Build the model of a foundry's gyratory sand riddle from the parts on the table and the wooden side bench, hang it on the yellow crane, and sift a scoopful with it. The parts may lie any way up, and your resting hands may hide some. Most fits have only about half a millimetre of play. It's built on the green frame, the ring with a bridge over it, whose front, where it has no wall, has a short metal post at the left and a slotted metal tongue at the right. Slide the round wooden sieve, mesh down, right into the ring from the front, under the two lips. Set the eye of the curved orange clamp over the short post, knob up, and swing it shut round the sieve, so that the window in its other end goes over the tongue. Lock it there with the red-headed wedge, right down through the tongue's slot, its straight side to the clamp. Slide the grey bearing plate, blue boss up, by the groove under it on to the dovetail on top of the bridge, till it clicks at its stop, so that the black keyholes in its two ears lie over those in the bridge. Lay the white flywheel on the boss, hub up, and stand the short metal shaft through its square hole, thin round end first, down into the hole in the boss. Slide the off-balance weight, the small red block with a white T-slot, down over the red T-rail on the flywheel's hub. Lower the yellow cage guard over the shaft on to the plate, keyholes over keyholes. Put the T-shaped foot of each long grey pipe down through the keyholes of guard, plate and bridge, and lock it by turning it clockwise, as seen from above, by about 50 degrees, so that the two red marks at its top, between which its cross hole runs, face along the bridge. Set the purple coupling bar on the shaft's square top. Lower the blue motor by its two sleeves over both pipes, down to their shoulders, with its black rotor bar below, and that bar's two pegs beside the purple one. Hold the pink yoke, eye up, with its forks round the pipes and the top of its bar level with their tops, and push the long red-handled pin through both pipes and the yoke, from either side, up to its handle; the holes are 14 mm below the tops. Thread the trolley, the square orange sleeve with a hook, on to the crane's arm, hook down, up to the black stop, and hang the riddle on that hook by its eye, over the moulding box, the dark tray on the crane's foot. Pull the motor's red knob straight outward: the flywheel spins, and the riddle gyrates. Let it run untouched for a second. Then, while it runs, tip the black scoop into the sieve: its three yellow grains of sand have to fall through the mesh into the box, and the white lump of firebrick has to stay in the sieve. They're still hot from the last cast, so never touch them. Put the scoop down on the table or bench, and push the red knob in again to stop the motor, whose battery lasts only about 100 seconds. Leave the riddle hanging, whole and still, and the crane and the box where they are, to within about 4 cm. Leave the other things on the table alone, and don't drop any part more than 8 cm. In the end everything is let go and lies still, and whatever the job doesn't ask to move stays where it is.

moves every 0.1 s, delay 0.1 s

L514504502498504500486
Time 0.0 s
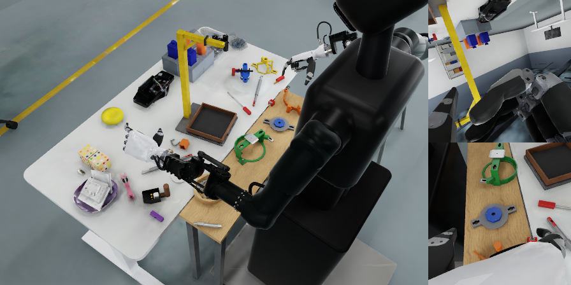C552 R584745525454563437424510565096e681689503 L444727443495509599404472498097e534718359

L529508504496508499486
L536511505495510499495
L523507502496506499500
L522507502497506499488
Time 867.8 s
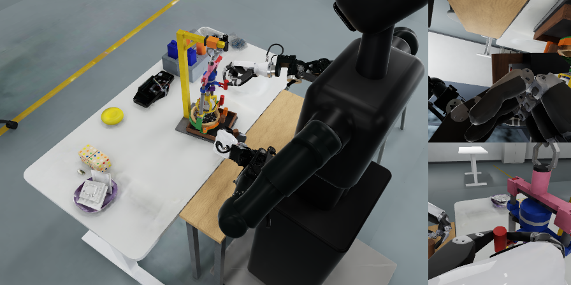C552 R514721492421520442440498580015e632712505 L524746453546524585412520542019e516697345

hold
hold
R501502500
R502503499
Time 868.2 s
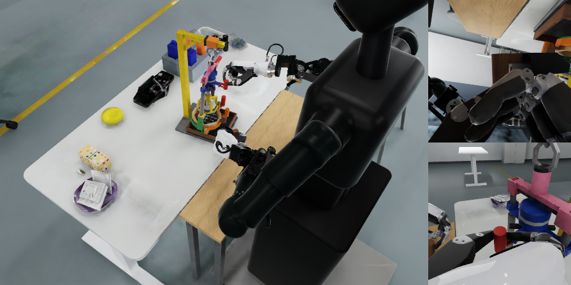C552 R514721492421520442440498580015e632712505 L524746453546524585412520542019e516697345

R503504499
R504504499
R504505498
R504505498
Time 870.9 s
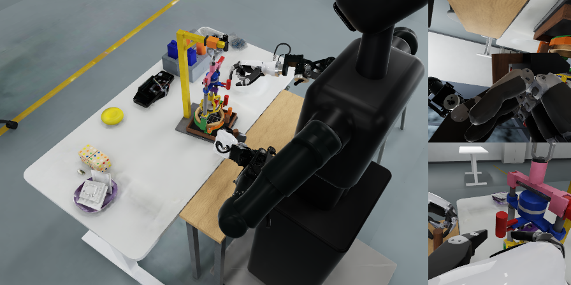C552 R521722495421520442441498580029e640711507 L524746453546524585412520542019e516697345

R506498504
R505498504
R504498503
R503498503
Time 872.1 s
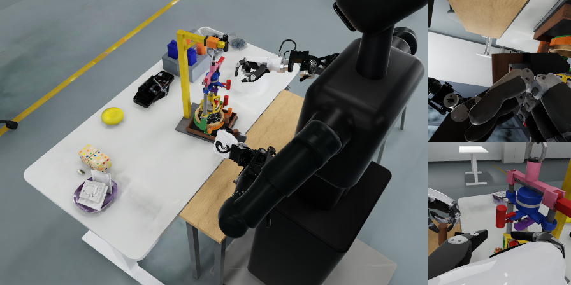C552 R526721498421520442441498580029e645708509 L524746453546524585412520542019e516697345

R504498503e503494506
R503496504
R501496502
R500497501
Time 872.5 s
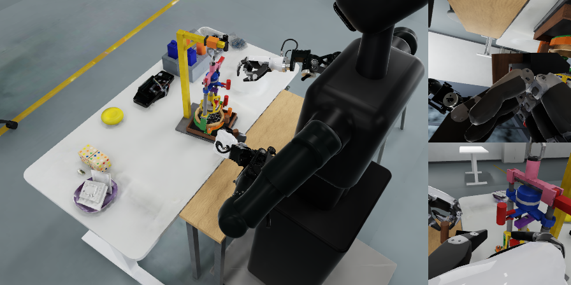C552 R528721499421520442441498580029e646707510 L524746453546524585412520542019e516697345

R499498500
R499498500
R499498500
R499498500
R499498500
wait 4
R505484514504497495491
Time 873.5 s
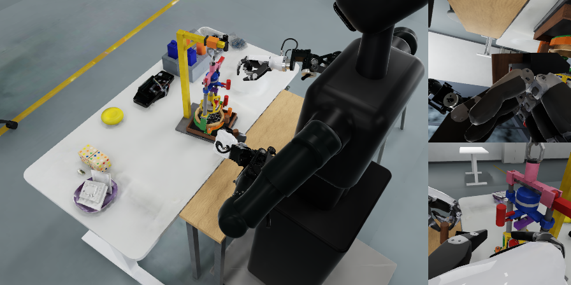C552 R528720499421520442441498580029e646705511 L524746453546524585412520542019e516697345

R509468529509494491491
R505455533514493490484
R501456527514493489487
R489452513514492490490
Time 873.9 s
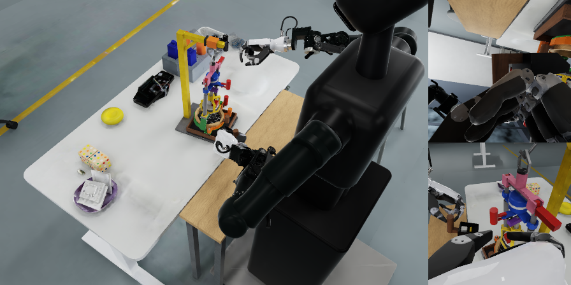C552 R530709508430536438433498574014e645694519 L524746453546524585412520542019e516697345

R480452503513492490495
R470452489512492491500e455433519
R465455480511493493505e454411513
R461445484513495496500e453410499
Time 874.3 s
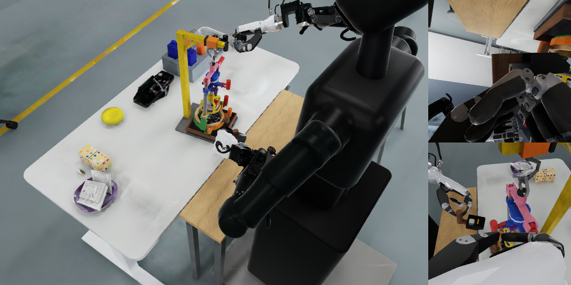C552 R522697505447556437424502565002e631675526 L524746453546524585412520542019e516697345

R458443479513495496500
R472458483508496500500
R489480490504498502500
hold
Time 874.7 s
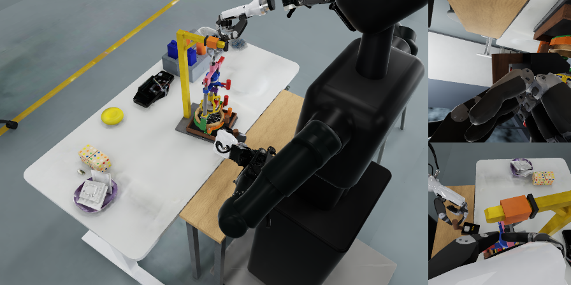C552 R511681499453566442421498561002e617651524 L524746453546524585412520542019e516697345

hold
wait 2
R499501499
R498501497
R498500496
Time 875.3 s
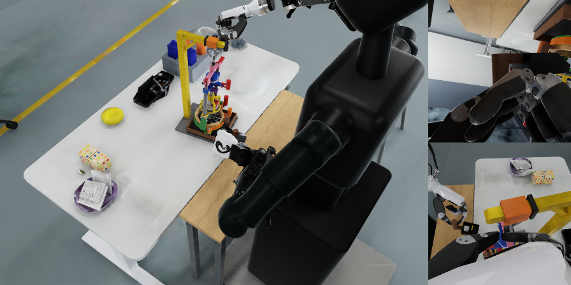C552 R510682499453567442421498562002e616650523 L524746453546524585412520542019e516697345

R498500497e499486496
R497499497e499484495
R496492497
R496496497
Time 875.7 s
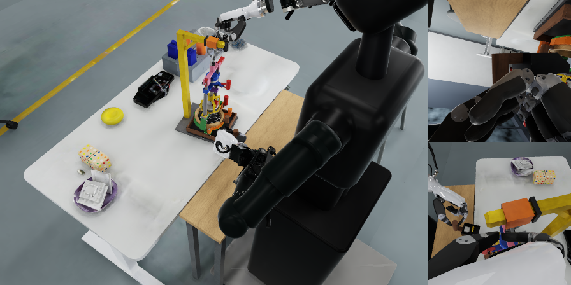C552 R509682498453567442421498562002e616646522 L524746453546524585412520542019e516697345

R497501497
R497501497e498485494
R497500499e499482493
R494491500
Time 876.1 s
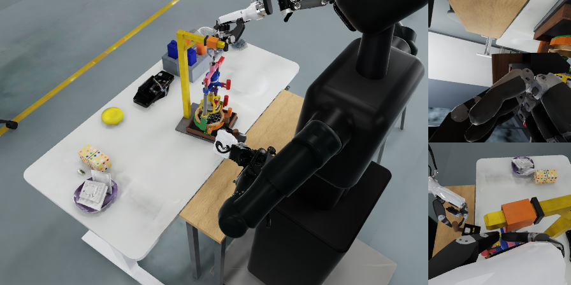C552 R509683496454567442421499562002e614644521 L524746453546524585412520542019e516697345

R496496501
R497499501
R496499502e498487493
R496500501e498484492
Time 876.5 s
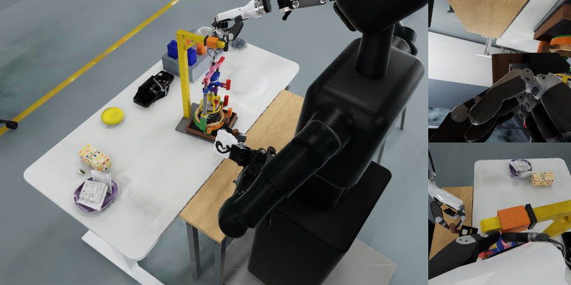C552 R507683497453567442421499562002e614641520 L524746453546524585412520542019e516697345

R494492500
R495496501
R496498501
R498499501
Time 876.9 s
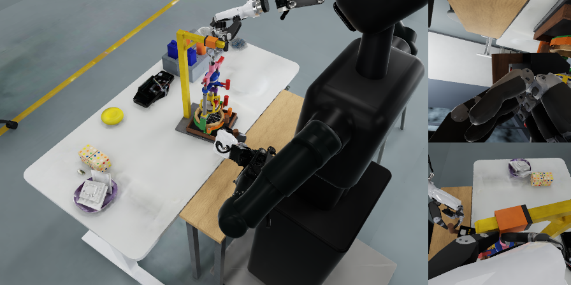C552 R506682497453567442421498562002e613638518 L524746453546524585412520542019e516697345

R500500500
hold
R501500500
hold
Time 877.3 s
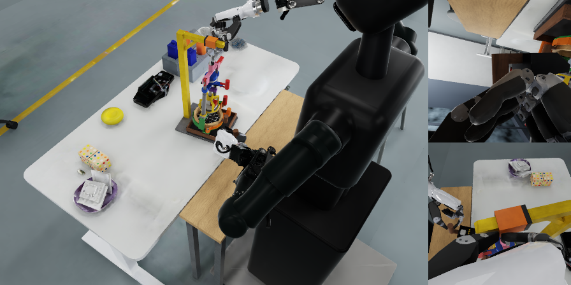C552 R506682497453567442421498562002e613638518 L524746453546524585412520542019e516697345

hold
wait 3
R504499504
R508498508
R511500511499500500500
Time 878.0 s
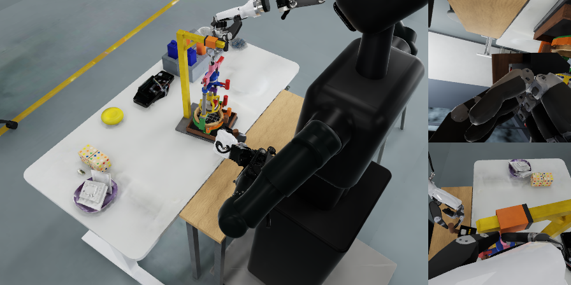C552 R507682498453567442421498561002e614638518 L524746453546524585412520542019e516697345

R512503511498501500500
R509505509e510494501
R508506508498502501506e509494500
R507502506498501504506
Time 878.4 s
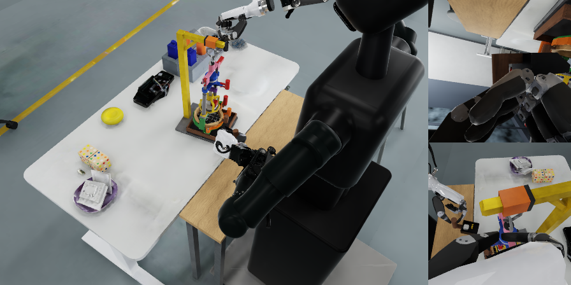C552 R511684502452565441422499562002e618637520 L524746453546524585412520542019e516697345

R510506508497502503500
R510509508498502501500
R509510508498502502512
R509511507497502502512
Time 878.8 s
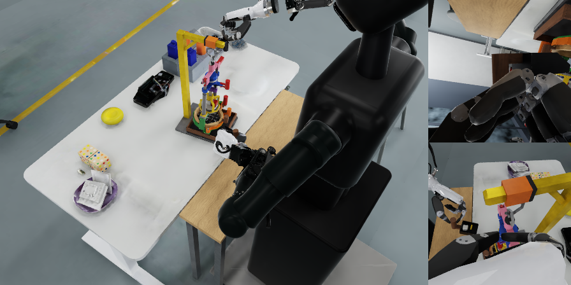C552 R514685504449561440423497564004e623638521 L524746453546524585412520542019e516697345

R511513508496503502507
R510511508497503502500
R510512508497502502500
R510511507497502502500
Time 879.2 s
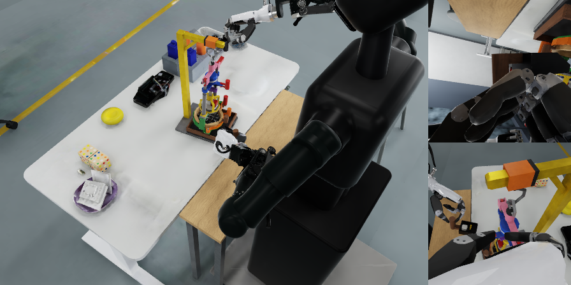C552 R518689506445557439425497566011e627641523 L524746453546524585412520542019e516697345

R511513508497503502500
R508509506497502501500
R507511504497502501514
R506512502496503503514
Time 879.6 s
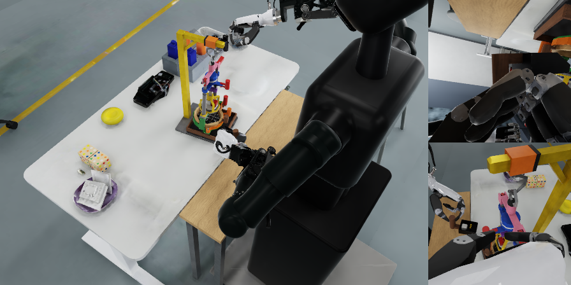C552 R521693509441552438427498568013e630644525 L524746453546524585412520542019e516697345

R508516502496503503508
R508517502496503503500
R508516502496503503500
R508517502495503502500
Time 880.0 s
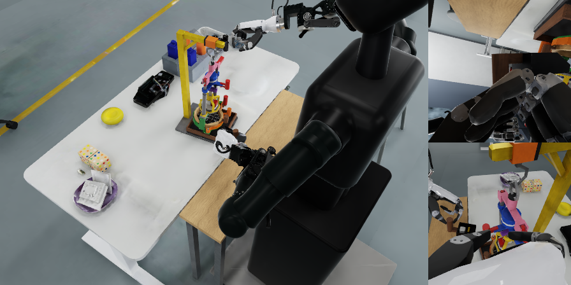C552 R523697509436546438429497571021e632648526 L524746453546524585412520542019e516697345

R507515502496502502500
R504514498496502502507
R502514495496503502507
R500516491496503502505
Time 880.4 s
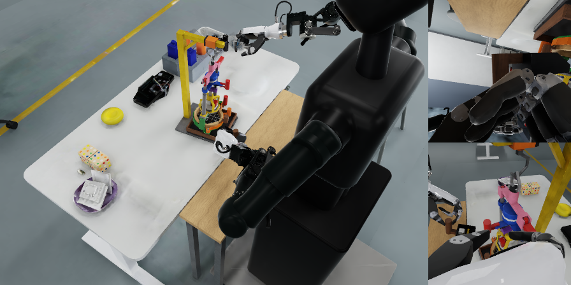C552 R525702509432539438432498573024e633652527 L524746453546524585412520542019e516697345

R500516490496502503500
R500516490495502503500e498523502
R500516491495502502500e500525502
R502520492495502501500
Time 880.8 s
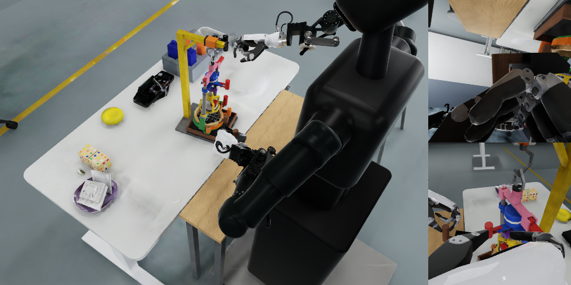C552 R524707506428532439435498576025e631658528 L524746453546524585412520542019e516697345

R501513495497501501500
R499509494498501501500
R498507494498502502500
R497508492e500521499
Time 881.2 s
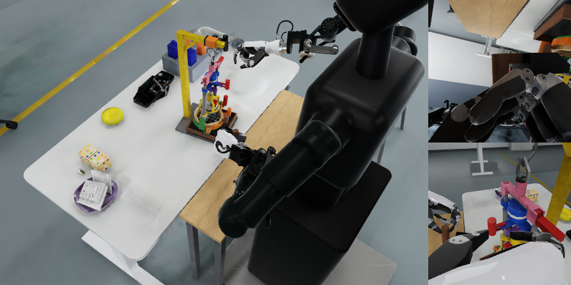C552 R525711504426528439437500577025e631664528 L524746453546524585412520542019e516697345

R497508492498501501500e502522499
R501515494497502499500
R500510494497501500500
R498506495
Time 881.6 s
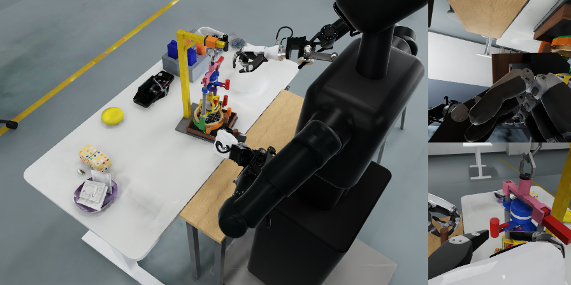C552 R524714501424525440438500578025e630671527 L524746453546524585412520542019e516697345

R498506496499501501500e503519497
R499506496e505521497
R502512496497501499500
R500508497
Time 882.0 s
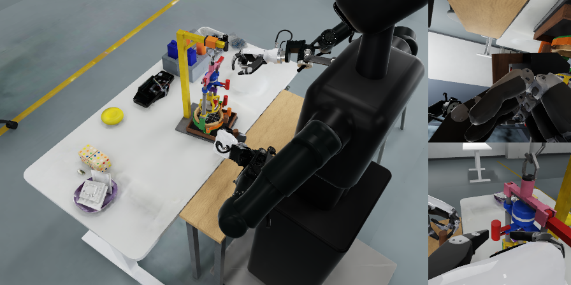C552 R523715499423523440438500579026e631677527 L524746453546524585412520542019e516697345

R499505497498501501500
R498504497e504517495
R499506496e505519495
R501510496498501499500
